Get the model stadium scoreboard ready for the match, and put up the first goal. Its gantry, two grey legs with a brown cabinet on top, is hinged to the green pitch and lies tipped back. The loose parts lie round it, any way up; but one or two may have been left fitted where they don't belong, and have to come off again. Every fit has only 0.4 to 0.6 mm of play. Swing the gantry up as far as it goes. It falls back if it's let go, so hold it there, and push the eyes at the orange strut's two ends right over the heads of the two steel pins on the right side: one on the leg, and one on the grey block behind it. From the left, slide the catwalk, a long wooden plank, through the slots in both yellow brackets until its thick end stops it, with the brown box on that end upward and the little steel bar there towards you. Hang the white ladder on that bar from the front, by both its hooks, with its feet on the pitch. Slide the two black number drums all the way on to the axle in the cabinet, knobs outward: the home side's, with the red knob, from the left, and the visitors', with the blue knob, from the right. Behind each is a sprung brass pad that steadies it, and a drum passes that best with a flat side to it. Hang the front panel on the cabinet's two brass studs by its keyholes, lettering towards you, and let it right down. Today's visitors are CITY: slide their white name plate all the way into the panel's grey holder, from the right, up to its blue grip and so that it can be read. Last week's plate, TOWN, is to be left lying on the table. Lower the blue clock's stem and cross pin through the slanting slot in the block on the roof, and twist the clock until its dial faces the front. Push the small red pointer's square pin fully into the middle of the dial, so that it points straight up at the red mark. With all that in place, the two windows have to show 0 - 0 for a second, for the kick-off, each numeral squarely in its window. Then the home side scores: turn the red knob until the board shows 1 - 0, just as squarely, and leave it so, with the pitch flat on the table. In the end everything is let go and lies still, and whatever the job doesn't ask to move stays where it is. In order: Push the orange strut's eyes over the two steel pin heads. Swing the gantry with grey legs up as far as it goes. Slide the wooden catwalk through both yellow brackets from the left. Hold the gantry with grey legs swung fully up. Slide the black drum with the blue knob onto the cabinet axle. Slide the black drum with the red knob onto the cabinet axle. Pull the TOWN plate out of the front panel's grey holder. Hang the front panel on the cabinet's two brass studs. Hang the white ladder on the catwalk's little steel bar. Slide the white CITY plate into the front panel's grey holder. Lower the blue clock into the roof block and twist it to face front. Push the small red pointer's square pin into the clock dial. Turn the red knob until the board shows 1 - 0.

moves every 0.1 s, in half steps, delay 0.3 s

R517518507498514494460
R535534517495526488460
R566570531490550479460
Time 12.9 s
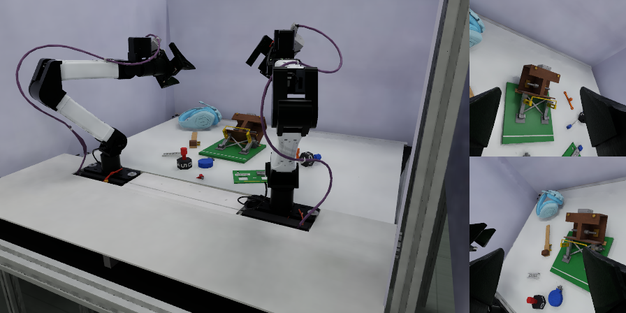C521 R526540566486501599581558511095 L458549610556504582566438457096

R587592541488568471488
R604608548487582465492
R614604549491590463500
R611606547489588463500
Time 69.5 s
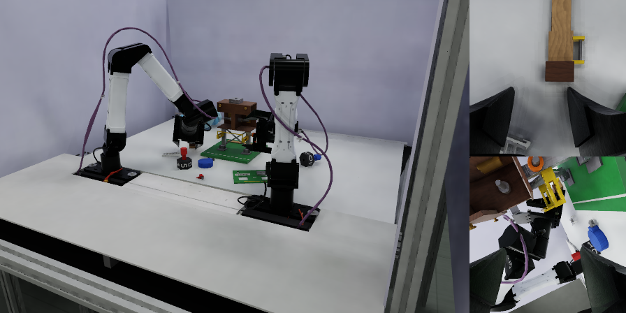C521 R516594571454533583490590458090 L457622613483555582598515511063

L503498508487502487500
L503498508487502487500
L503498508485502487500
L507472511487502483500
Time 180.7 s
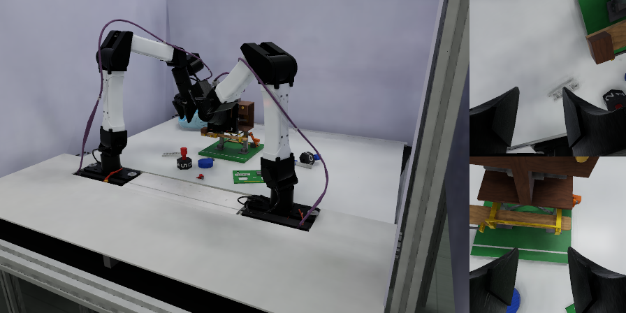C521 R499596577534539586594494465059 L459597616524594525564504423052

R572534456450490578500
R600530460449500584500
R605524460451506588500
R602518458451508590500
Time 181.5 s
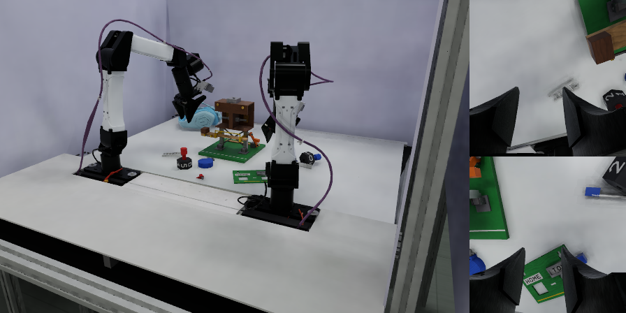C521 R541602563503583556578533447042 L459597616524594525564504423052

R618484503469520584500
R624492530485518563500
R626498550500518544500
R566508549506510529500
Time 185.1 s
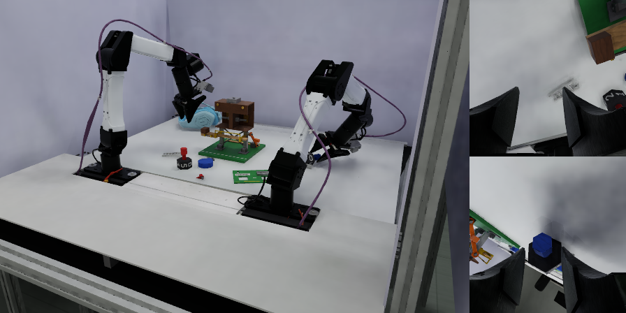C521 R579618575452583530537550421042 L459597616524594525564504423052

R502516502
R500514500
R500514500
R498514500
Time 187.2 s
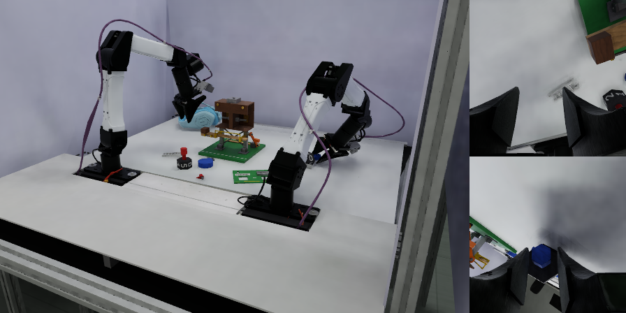C521 R579621576454583530539550423026 L459597616524594525564504423052

R498496502500502502488
R496480502496506504490
R496464500492512503490
R473448506473534508490
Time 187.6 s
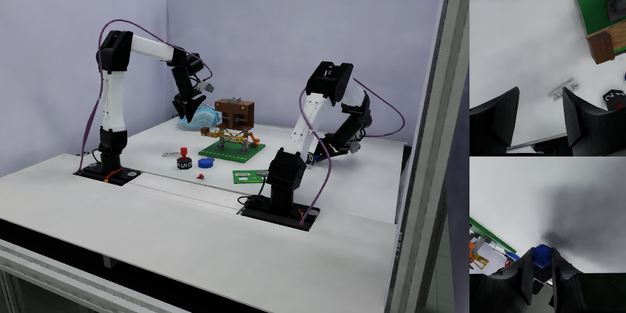C521 R579621576454584530540550423020 L459597616524594525564504423052

R451440508455554510490
R419426516439578511490
R398410522431594507490
R390404521434600501490
R389412513436602499490
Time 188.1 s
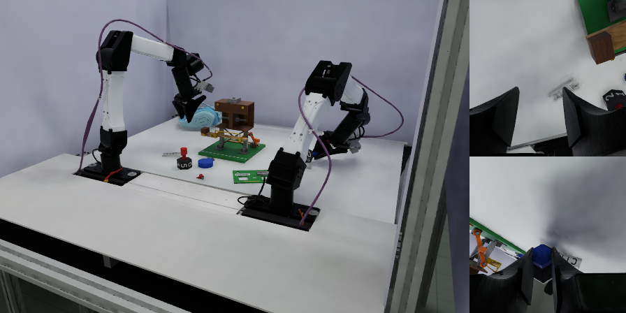C521 R577618578456586526528541413020 L459597616524594525564504423052

R395426508444598498490
R401436504448596496490
R406440503462578495490
R409438505474564494490
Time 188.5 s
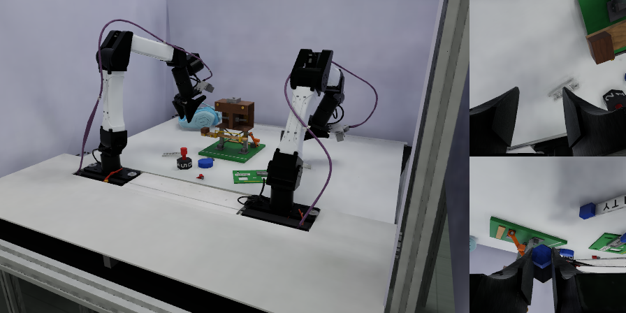C521 R561605585466592519493517402020 L459597616524594525564504423052

R427450504484546495490
R448462504490534495490
R465476505494524498490
R473482508496516498490
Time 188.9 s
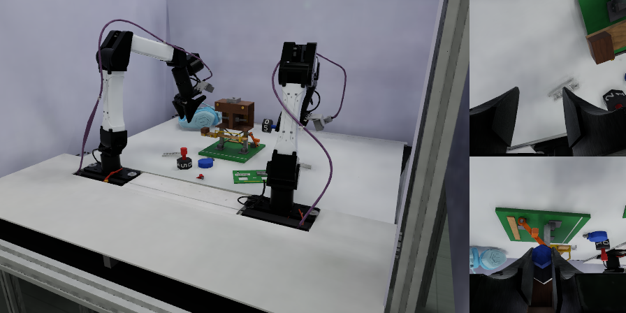C521 R545597588473595513464502407020 L459597616524594525564504423052

R475482508500510498490
R473486508500506498490
R476490502
R488492501
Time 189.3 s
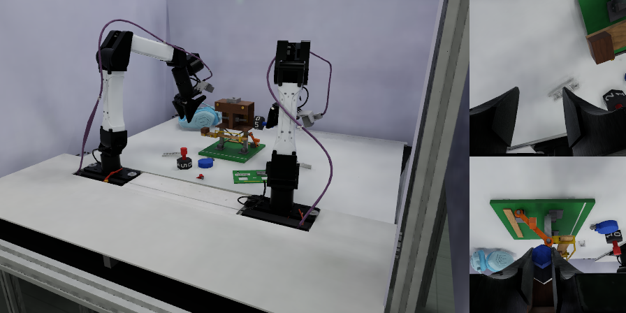C521 R538595590475596512456500410020 L459597616524594525564504423052

R498492500
R502492500
R502492498
R502492498
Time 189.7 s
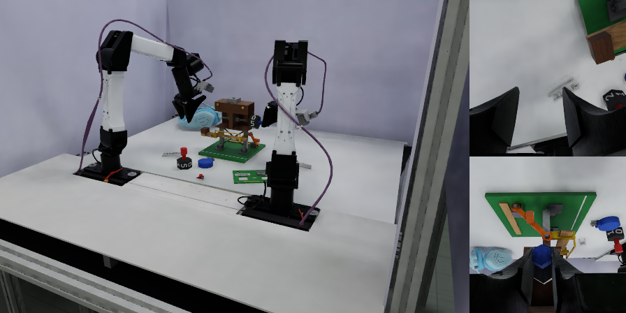C521 R535595590475596512456500410020 L459597616524594525564504423052

R502492498
R500492498
R500492498
R498492498
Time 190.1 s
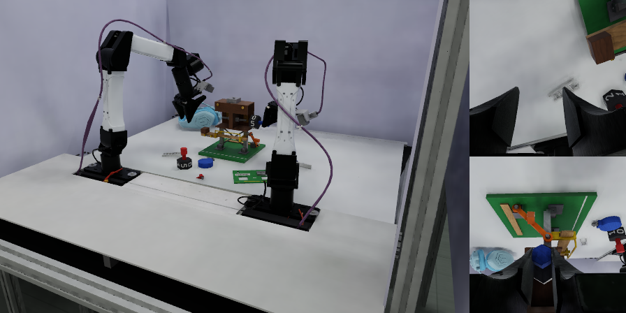C521 R535595590476596512455500411020 L459597616524594525564504423052

R498492498
R498492498
R498492498
R498496498
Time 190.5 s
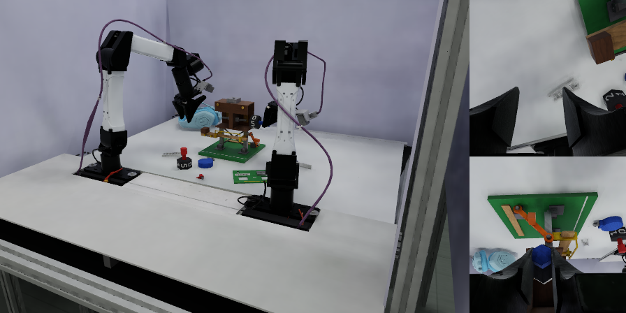C521 R535595590476596512454499411020 L459597616524594525564504423052

hold
hold
hold
hold
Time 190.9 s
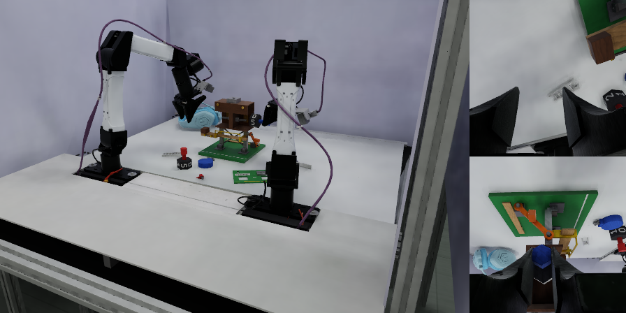C521 R535593590476596513454500411020 L459597616524594525564504423052

R494502500498502498490
R488502499496506496490
R484502503496504496490
R484502505
R489500507
R495502508
R498506506
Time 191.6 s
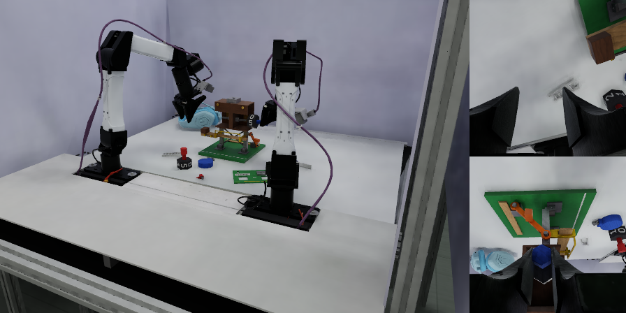C521 R533594590478597512454500411020 L459597616524594525564504423052

R498508506
R496508506
R496508506
R498508506
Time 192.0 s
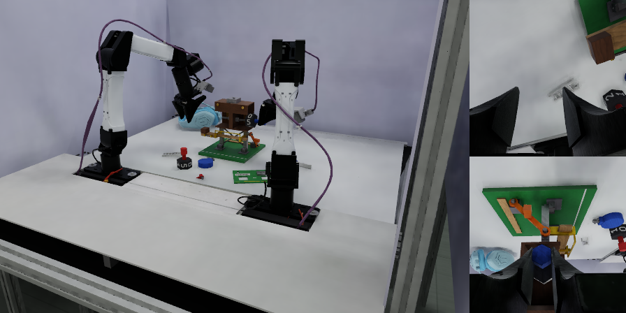C521 R531593591478597512453500412020 L459597616524594525564504423052

R502508506
R504508506
R504508506
R502508506
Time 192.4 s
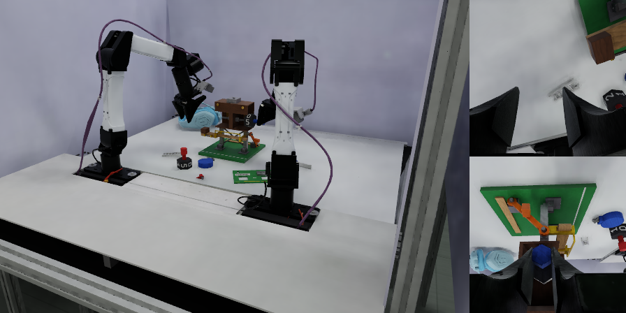C521 R530593591478597512453500412020 L459597616524594525564504423052

R502508506
R502508504
R502508504
R502508504
R502508502
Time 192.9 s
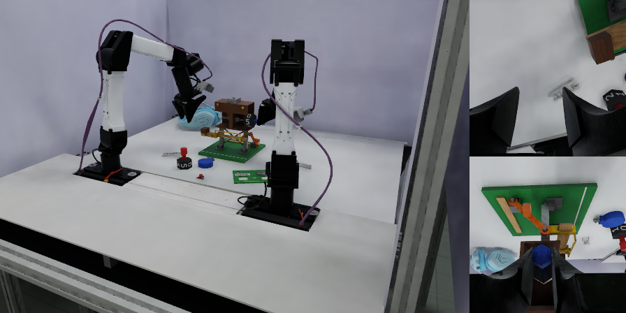C521 R531593591479597512452500412020 L459597616524594525564504423052

R500508502
R500504500
hold
hold
hold
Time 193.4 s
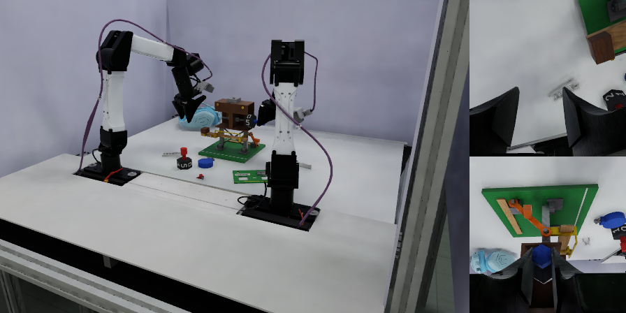C521 R531594591479597512452500412020 L459597616524594525564504423052

hold
R502502498
R506504498
R506504498
R504504498
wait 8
R498500500
R494502500
R492502499
R490500501
R488500501
R488500503
R492500503
R492500503
R492498503
R492496503
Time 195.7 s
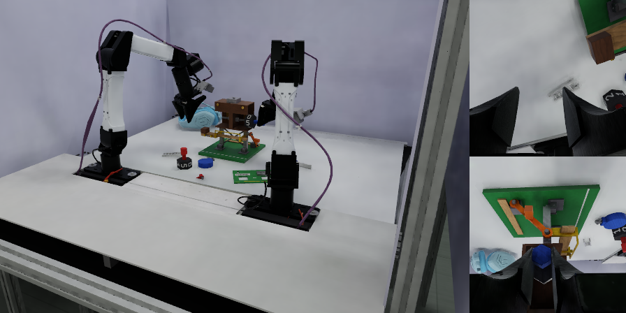C521 R531594592479597512452500412020 L459597616524594525564504423052

R492496503
R492496503
R492496503
R494496504
R494496504
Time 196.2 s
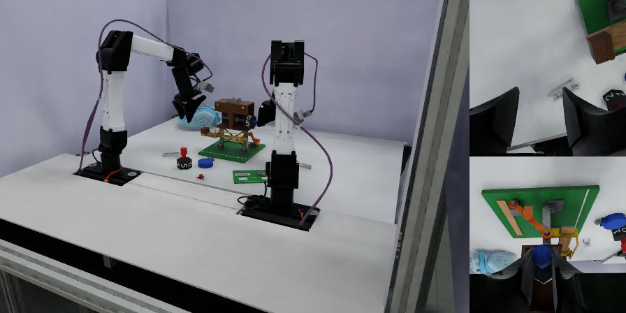C521 R531595592479597511452500412020 L459597616524594525564504423052

R494496504
R494496504
R496496504
R496496504
R496498504
R496498504
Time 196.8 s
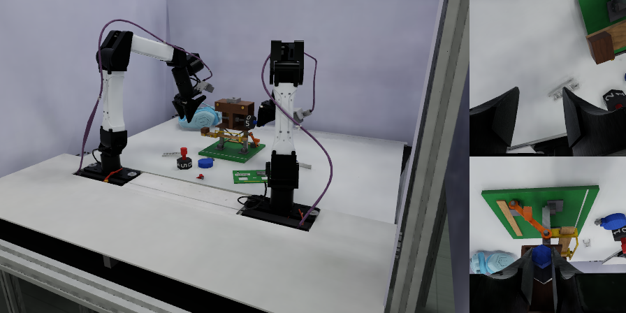C521 R531595592479597511452500412020 L459597616524594525564504423052

R496498504
R496498504
R498496504
R502494502
R502494502
R502492502
R502492502
R502492502
R498494502
R496494504
R494494504
R492494503
R492494503
R494494504
R492494503
R494494506
R494494504
R494496504
R494496504
R494496504
R494496504
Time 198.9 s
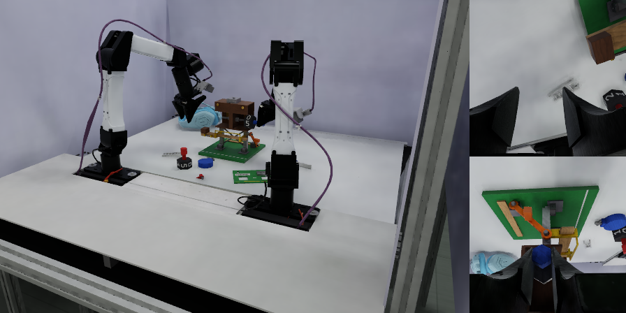C521 R531594592480597511452500412020 L459597616524594525564504423052

R494496504
R494496504
R494496504
R494496504
R494496504
R494496504
R500496502
R506496500
R508494499
R510494497
R512494495
R514494495
R514494495
R514494495
R514494495
R514494495
R514496495
R519500491
R517500491
R515500491
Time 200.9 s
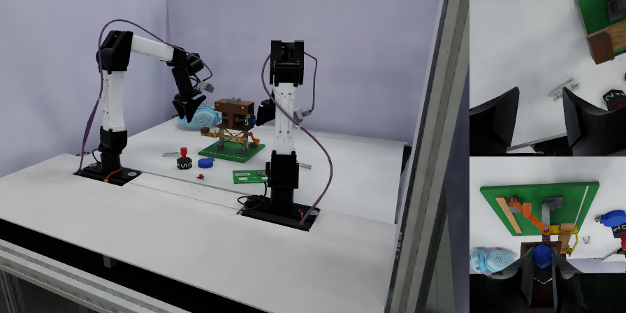C521 R530594592477597512452499412020 L459597616524594525564504423052

R513500491
R513500491
R511500491
R511500493
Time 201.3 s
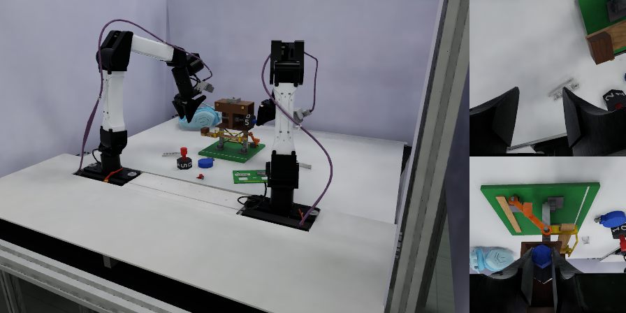C521 R530594592477597512454500411020 L459597616524594525564504423052

R507502491496502496490
R505512488493502493490
R505518488491502493490
R505520488490502495490
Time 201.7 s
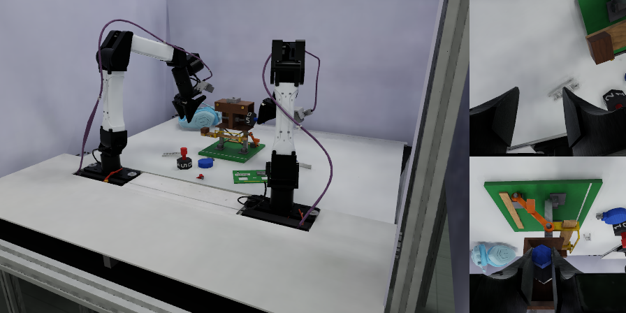C521 R531592592476596515453502412020 L459597616524594525564504423052

R505518488490502495490
R505516490492502497490
R501512492492500497490
R500510496
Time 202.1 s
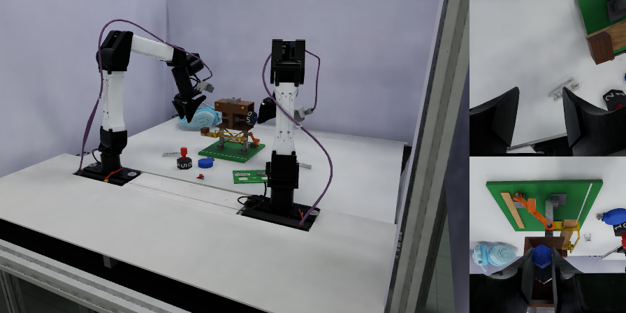C521 R531592592477596515453502412020 L459597616524594525564504423052

R500508498
R500508502
R500506504
R500504506
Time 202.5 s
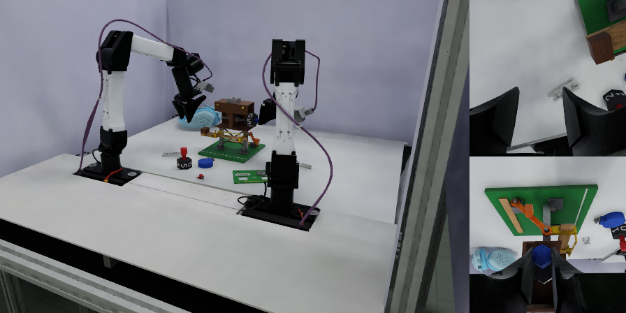C521 R532593591478597512452500412020 L459597616524594525564504423052

R500500506
R500496506
R500494506
R500492506
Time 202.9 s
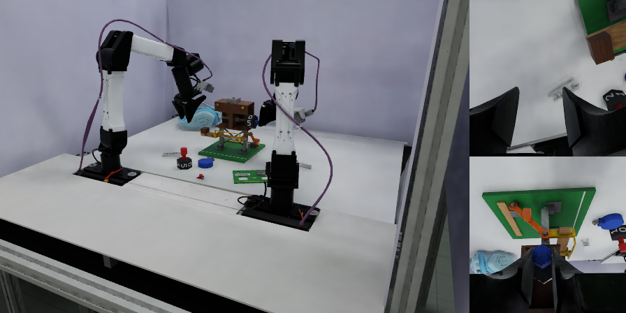C521 R532594590478597510452499412020 L459597616524594525564504423052

R500494504
R500496502
hold
hold
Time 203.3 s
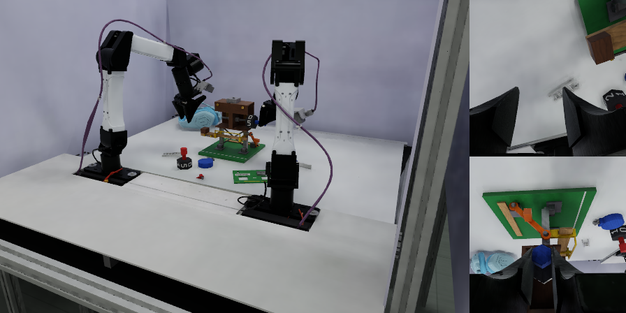C521 R532594591478597510452499412020 L459597616524594525564504423052

R496498502
R492498501
R490498503
R490498503
R490498505
R490498505
R492496505
R492498503
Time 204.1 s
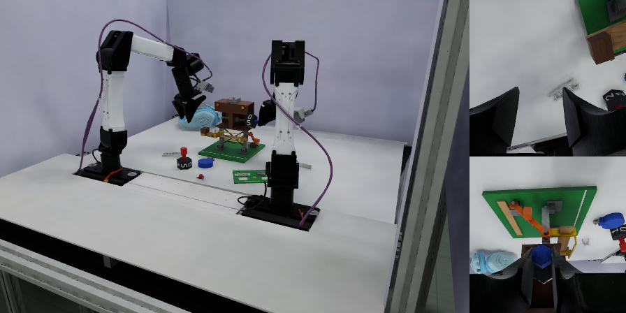C521 R531594591478597511452499412020 L459597616524594525564504423052

R494500504
R496500502
R496500502
R496500502
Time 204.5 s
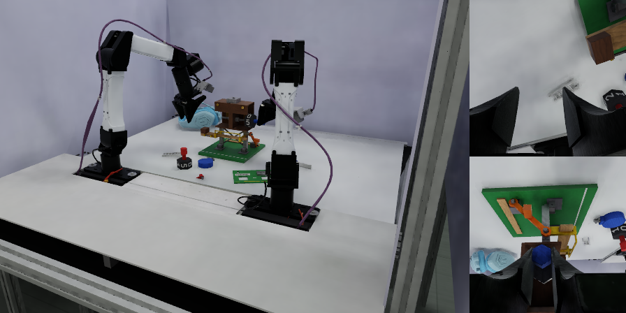C521 R531593591478597511452499412020 L459597616524594525564504423052

R496500502
R496500502
hold
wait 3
R502500504
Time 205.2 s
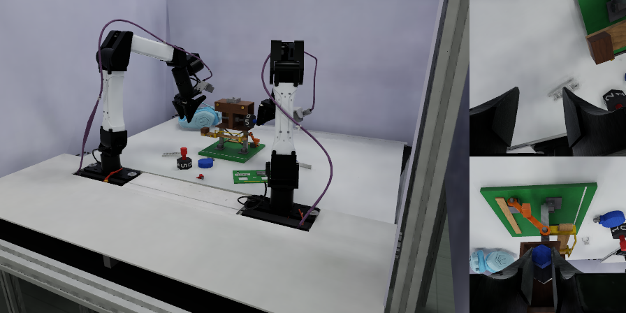C521 R530593591478597511452499412020 L459597616524594525564504423052

R502502506
R502502506
hold
R500500502
R498498502
R496498502
R496500502
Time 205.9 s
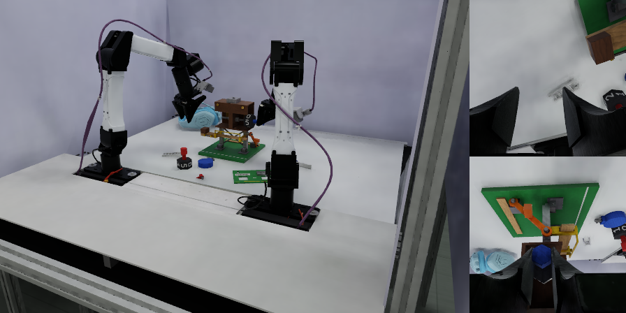C521 R530594592478597511452499412020 L459597616524594525564504423052

R494500504
R494500504
R496500504
R498498504
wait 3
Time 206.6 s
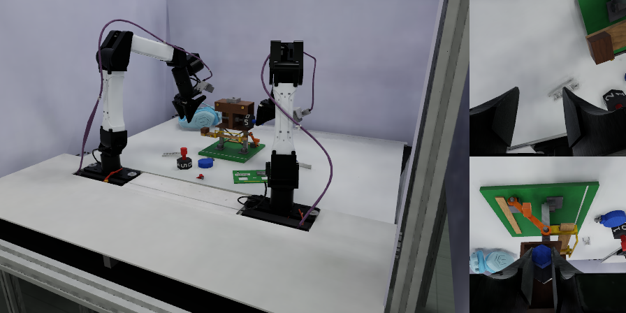C521 R529594592478597511453499412020 L459597616524594525564504423052

hold
R496500504
R492500505504500502490
R489500507
R487500509
R485502509504498504490
R483502511506498504490
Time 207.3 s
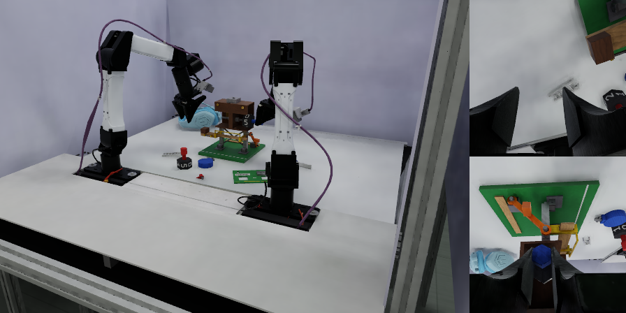C521 R529594592478597511453499412020 L459597616524594525564504423052

R487502509504498504490
R492502505
R494500506
R494500504
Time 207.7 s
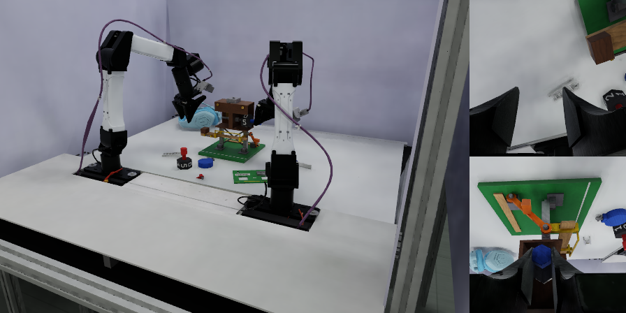C521 R528594593478597511453500412020 L459597616524594525564504423052

R496500504
R496500504
R496500504
R496500504
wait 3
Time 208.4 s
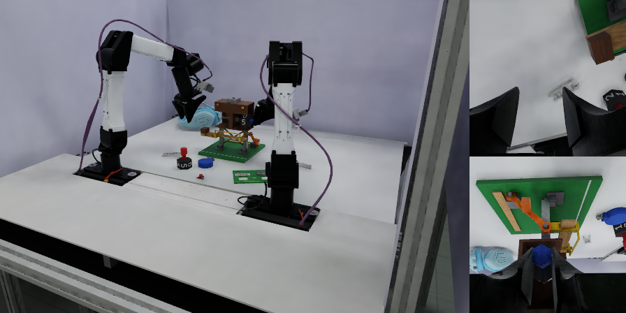C521 R527594593477597512453500412020 L459597616524594525564504423052

hold
R496500504
R492500505
R487500507
R487500509
R489500507
R492500505
R496498504
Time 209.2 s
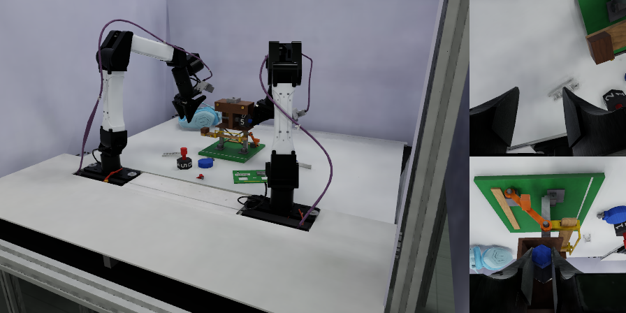C521 R525594594476596513454500411020 L459597616524594525564504423052

R496498502
R496498502
hold
hold
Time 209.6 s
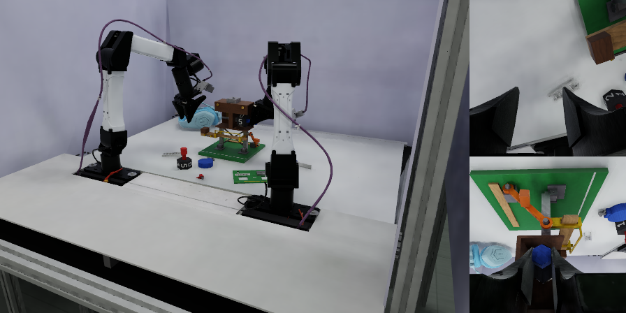C521 R524594595475596513454500411020 L459597616524594525564504423052

hold
hold
hold
hold
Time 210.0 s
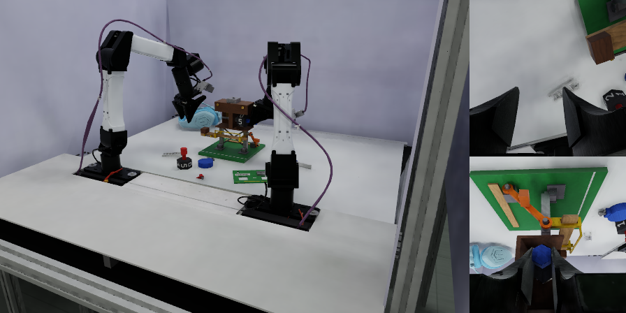C521 R524594595476596513454500411020 L459597616524594525564504423052

hold
R498500504
R498500504
hold
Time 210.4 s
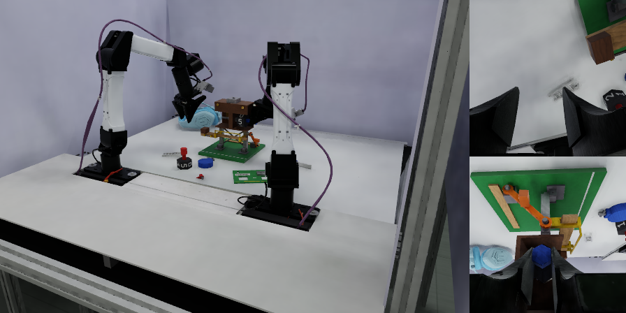C521 R524594595477597512453500412020 L459597616524594525564504423052

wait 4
R503498516512500495490
R506496529521502492490
R506496527525502488490
R508496527527502488490
R510494523527502486490
R511494519525502488490
R511494519527502488490
R511494519527504488490
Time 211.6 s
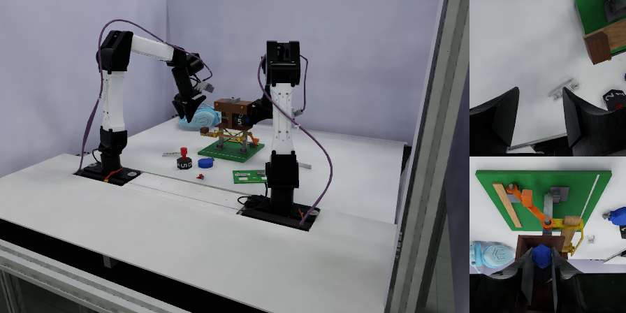C521 R523594596480596517454506411020 L459597616524594525564504423052

R511492519527504488490
R511492519525504490490
R511492519525504490490
R511492519525504490490
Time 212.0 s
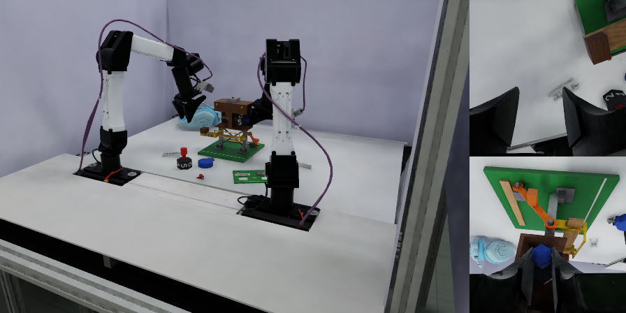C521 R523594596483596524455514412020 L459597616524594525564504423052

R509492519525504488490
R511490519527504488490
R509490517527502488490
R511490517527502490490
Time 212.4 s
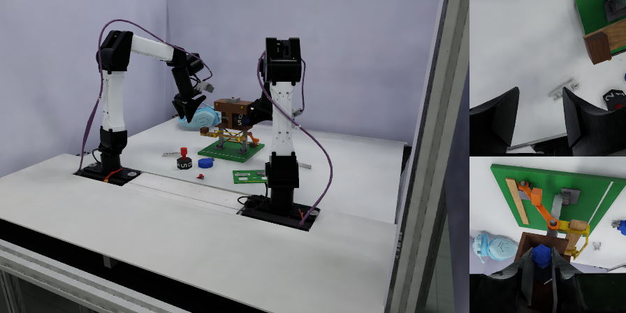C521 R523594596486594530455521413020 L459597616524594525564504423052

R511490517525502490490
R511488517525502490490
R509488517525502488490
R511488517527504488490
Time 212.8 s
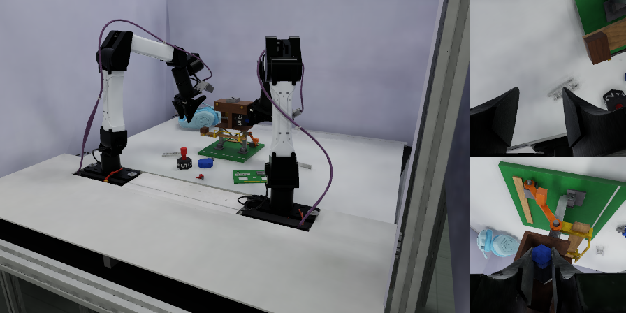C521 R523594596489593536456528415020 L459597616524594525564504423052

R511488517527504488490
R511488515527502488490
R511486515527502490490
R511486515527502490490
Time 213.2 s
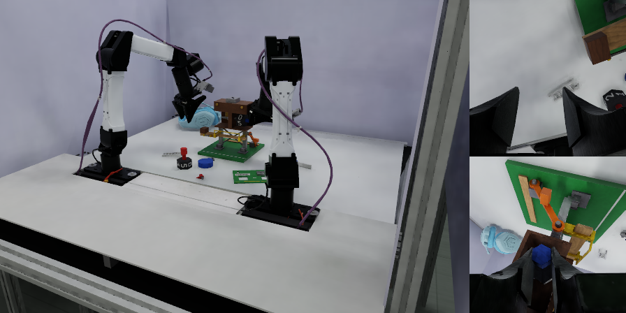C521 R523593596493590542457535417020 L459597616524594525564504423052

R509486515527502488490
R509486515527502488490
R508492505521502490490
R505500492515500491490
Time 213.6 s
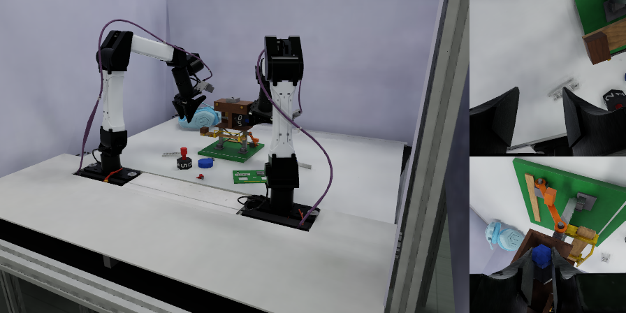C521 R523593596495587548457542420020 L459597616524594525564504423052

R505500492510500495490
R507500493506500494490
R505500492
R505500492
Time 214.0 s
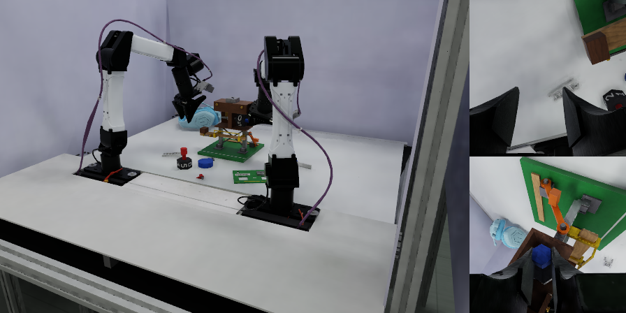C521 R523593596498584554459548423020 L459597616524594525564504423052

R505500490
R505500492
R505500492
R505500492
R505500492
R505500492
R505500492
R505500492
R505500490
R505500492
R505500492
R506494500513500493490
R507488509519500489490
R507486511523498488490
R507486513523498488490
R507486513525498488490
R507486513525498488490
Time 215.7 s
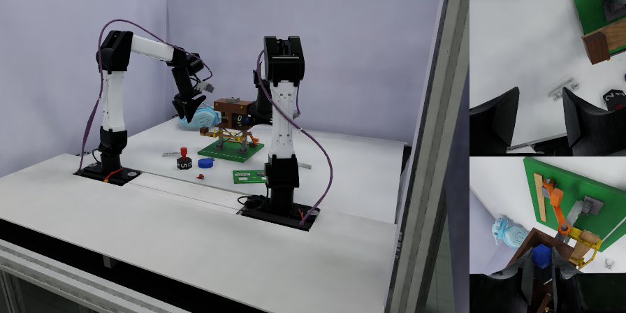C521 R523593596500583556459551424020 L459597616524594525564504423052

R507486511525498488490
R507484509523498488490
R507484509523500488490
R507484507523500488490
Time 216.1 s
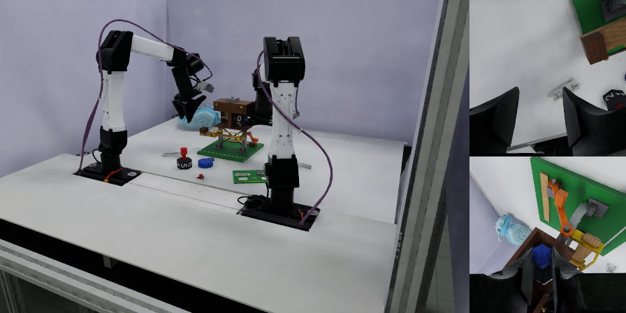C521 R523593597502579561462557428020 L459597616524594525564504423052

R507484507523500488490
R507484507523498488490
R508484505523498488490
R508482505523498488490
